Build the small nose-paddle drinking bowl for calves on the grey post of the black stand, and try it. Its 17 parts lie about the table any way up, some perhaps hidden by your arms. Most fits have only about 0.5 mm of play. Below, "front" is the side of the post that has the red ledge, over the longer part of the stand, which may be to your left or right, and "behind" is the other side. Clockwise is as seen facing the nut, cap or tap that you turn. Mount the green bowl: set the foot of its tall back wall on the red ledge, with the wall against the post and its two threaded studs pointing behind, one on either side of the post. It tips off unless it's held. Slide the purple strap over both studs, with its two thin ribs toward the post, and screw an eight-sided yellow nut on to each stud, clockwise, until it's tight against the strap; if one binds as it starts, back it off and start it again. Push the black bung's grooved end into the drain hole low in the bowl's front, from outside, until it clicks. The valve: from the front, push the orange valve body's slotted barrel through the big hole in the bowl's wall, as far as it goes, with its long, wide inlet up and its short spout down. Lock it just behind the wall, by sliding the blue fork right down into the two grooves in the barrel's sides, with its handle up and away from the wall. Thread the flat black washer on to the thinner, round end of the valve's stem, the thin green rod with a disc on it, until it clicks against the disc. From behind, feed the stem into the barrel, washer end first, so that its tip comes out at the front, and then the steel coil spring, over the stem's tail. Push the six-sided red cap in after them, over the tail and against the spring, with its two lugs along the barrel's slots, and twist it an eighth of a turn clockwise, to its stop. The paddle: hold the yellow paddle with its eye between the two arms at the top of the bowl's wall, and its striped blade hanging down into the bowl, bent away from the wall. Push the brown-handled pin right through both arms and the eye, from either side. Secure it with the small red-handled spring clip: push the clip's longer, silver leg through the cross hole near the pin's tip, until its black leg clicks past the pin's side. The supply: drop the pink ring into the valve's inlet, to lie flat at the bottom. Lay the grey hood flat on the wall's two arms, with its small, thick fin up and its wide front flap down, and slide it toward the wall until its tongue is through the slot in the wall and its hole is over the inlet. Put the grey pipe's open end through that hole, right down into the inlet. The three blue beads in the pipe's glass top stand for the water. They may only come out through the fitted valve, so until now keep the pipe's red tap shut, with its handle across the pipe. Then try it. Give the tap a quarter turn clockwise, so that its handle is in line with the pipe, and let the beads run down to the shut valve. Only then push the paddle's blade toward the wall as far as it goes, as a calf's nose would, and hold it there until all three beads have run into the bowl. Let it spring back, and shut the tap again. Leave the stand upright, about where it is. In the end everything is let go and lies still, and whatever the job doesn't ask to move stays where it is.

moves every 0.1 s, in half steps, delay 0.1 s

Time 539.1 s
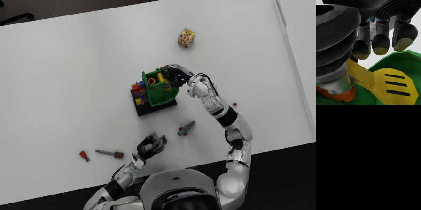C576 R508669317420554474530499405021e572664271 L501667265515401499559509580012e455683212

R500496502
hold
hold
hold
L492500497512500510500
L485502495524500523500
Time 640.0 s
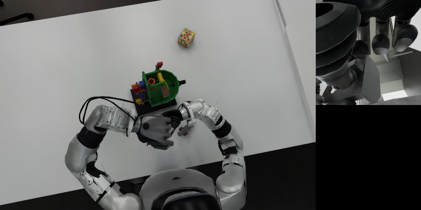C576 R507651265479460411597485484009e569677264 L507652265510598484598487485057e453643252

L500500498500500500514
L500500500500500500507
L498500500
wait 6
L500484512
L500470524
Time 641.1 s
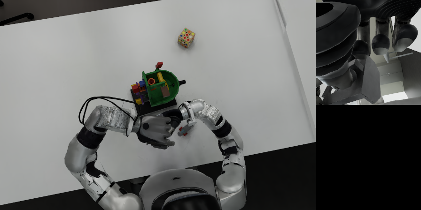C576 R507651266478460411597485482009e569677264 L507652265510598485598487485063e453643252

L500460533
L498460534
L498460536
L498458536
L500474524
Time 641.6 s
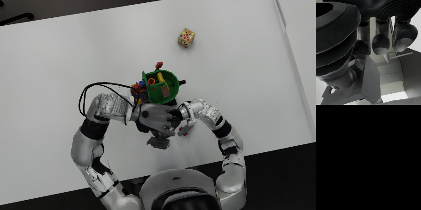C576 R507651266478460411597484483009e569677264 L507643271510598485598487485063e459638256

L498488512
hold
hold
hold
hold
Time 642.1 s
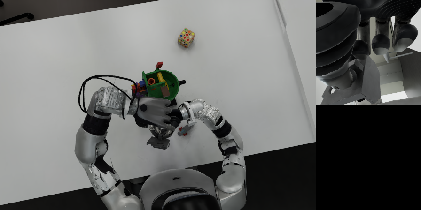C576 R507651266478460411597484483009e569677264 L506641274511598484598487485063e461637258

hold
hold
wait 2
L496506513501488492500
L491512529501478482500
L485520538502468476500
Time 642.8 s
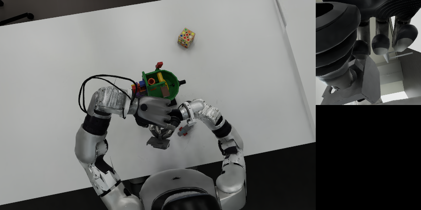C576 R507651266478460411597484483009e569677264 L506641275514598484598484488063e461638257

L483518540503464474500
L483518538501464474500
L485518536501466474500
L483516536501464474500
L481514535501464474500
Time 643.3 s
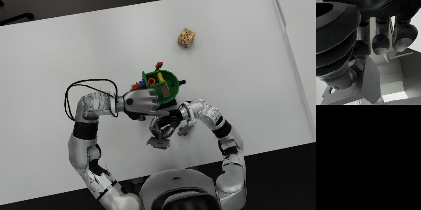C576 R507651266478460411597484483009e570676264 L503646283537592489593465514063e454645253

R504492511512508492495 L482512533501464474500
R510484522523518486495 L484512534499466471500
R514476533530526481495 L482510531499466471500
R514474537532528479495 L480508531499466471500
R510476545532528479495 L477508528497466471500
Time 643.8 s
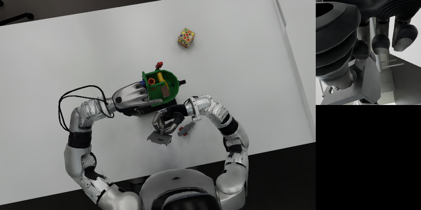C576 R509649270466474410593479471009e573671266 L499650290557582499576448538063e449653247

R507478550532528479495 L477508528497466471500
R506482558532530479495 L475506526497466473500
R507484564531532477495 L475504526497466473500
R504488568531532477495 L473504524495466473500
R504490570531530477495 L472504521493466472500
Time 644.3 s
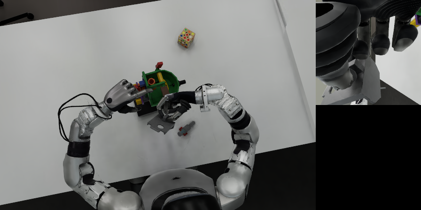C576 R510644280447503415582475448009e576659271 L495653297573568511550436559063e446659240

R503492572531530477495 L468504521493466472500
R503494574533532477495 L466502518493466472500
R503496576533532477495 L465502516491466472500
R504498578535532478495 L463500514491466472500
R504500578535532478495 L459500513489468472500
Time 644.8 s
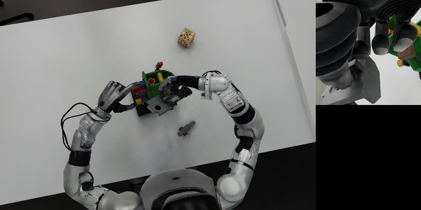C576 R510643294434530431565476428009e575650273 L488656301581553525520435574063e445664233

R506504578535532476495 L455500510489468474500
R507506576535532476495 L452502508486466475500
R505508574535532478495 L448502505486466475500
R504510570535532478495 L444502504484466475500
R506510568536532478495 L441502501484468477500
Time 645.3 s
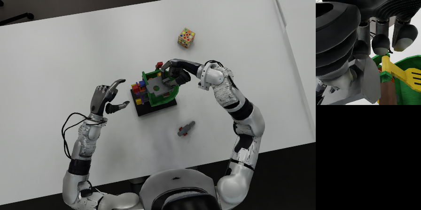C576 R511646309430556455545485412009e572645275 L478658304583540540487444582063e443665227

R506518556532526481495 L435504498484468479500
R508526544525522484495 L430504495481466480500
R505530527516514491495 L422504492481466482500e488474465
R503530515511508496495 L419504489479468484500
R503516509508504499495 L443502492486478489500
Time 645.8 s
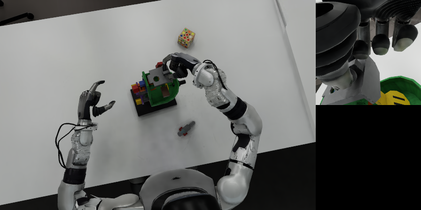C576 R511653318433569474531495405009e571645275 L463660304577534554459462583063e442663220

R501500506508502499495 L439502491487480492500
R503492507506502499495 L429504487487480496500
R503492507 L423506486483478495500
R503492507 L451502491490486498500
R503492507 L459500491492490501500
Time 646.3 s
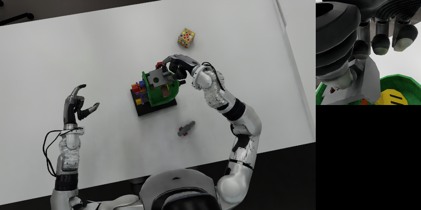C576 R511655318433570476530496405009e571647275 L449662302571535561444476579063e440659216

R503492505 L459502489493492503500
R501492504 L457502488491492503500
R500492502 L463500491493492503500
R500494502 L469500492495494505500
R500496500 L473500493495496505500
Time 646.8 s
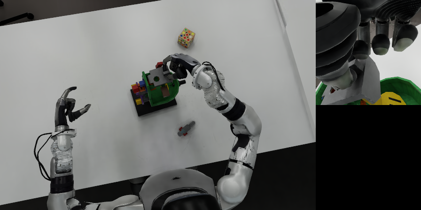C576 R511655319433571477530497404009e571647275 L442663301569537563440481577063e440657215

L475500491497496506500
L477498492497496506500
L479496492497496504500
L479498494497496504500
L485496495
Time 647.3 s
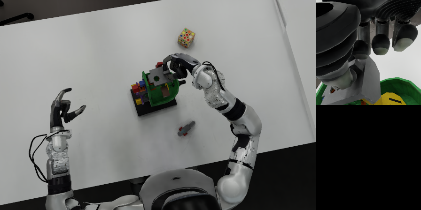C576 R511654319433570478529498404009e571647275 L437664300567539563438484577063e440657215

L491496496
L496494497
L496494497
L496494497
L496494497
L496496497
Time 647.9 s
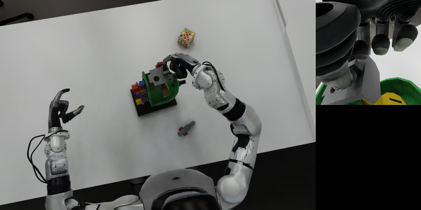C576 R511654319433571478529498404008e571647275 L436664299567539563437484576063e440656215

hold
hold
hold
hold
hold
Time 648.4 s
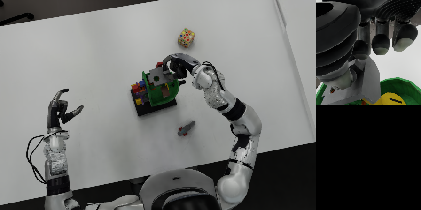C576 R511654319433571478529498404008e571647275 L436664299566540564437483576063e440656214

R500502502
R498504502502500502495
R498506502
R498508500
R498510498
R498512498
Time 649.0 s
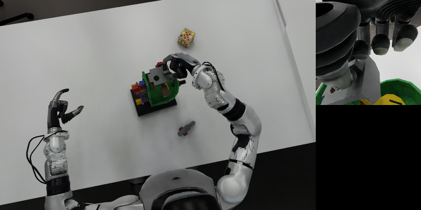C576 R511655319432570479529499404008e571648275 L436664299566540564437483576063e440656214

R498512498
R498512500
R498510500
R500506500
R500506500
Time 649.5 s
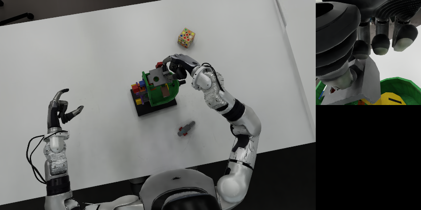C576 R511656319432570479529499404008e571649275 L436664299566540564437483576064e440656214

R500506500
R500504500
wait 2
R498502500
R494502497
R492504497
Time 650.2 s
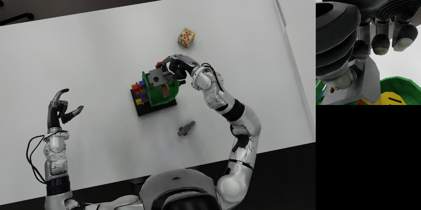C576 R511656319432570478530499404008e571649275 L436664299566540564437483576064e440656214

R492504497
R491504496
R491504496
R491504496
R491504496
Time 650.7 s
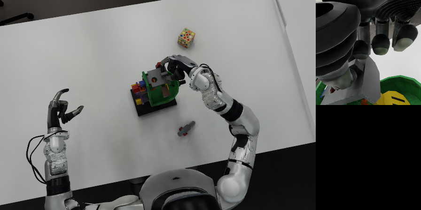C576 R509656318431570478529499404008e570649275 L436664299566540564437483576064e440656214

R489504496
R489504494
R489504494
R487504494
R489504494
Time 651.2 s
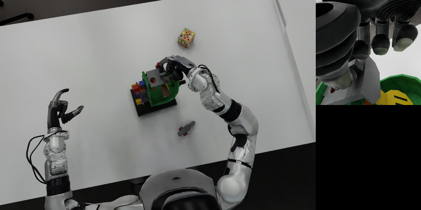C576 R508656318431569479529499404008e570649275 L436664299566540564437483576064e440656214

R493504495
R494504497
R494504497
R496504497
R496504497
R498504498
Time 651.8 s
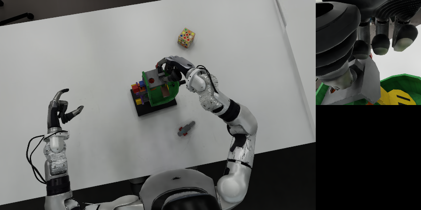C576 R507656318431570479529499404008e569649276 L436664299566540564437483576064e440656214

R498504498
R498504498
R498504498
R498504498
R498504498
R498504498
R498504498
R498504498
R498504498
R498504498498500500514
R498504498498500500512
R498504498498500500505
R499502496
hold
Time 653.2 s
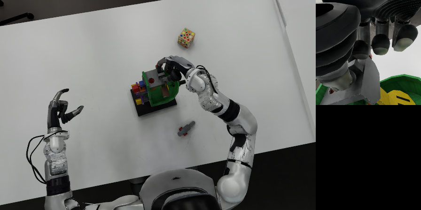C576 R507656318431570480528500404013e569649276 L436664299566540564437483576064e440656214

hold
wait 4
L523508494509510508500
L545516488518522515500
L561520487527530519494
L565516487531532522494
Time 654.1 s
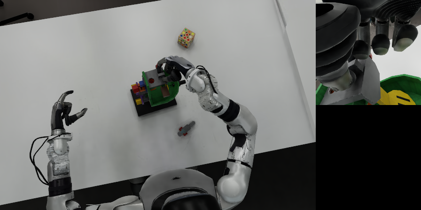C576 R507656318432570480528500404013e569649276 L440666298568540561444476579064e441658213

L568522486529532521495
L566526483527532521500
L566526483527532521495
L566528483527532521500
L568526484529534519494
